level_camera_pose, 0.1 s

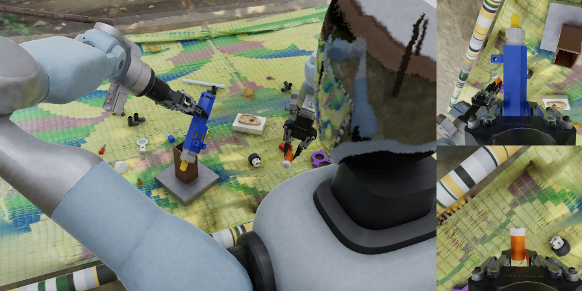R 203 806 869, -17 98 4, -92 -17 36, 23. L -45 607 802, 65 71 28, -67 36 65, 36. Camera 883, 0 66 75, 100 0 0
R551701467483598504408483536023 L489652451565571528433536565036

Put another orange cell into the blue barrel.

R545694467476597510408474530000 L488651451566570529433537564000
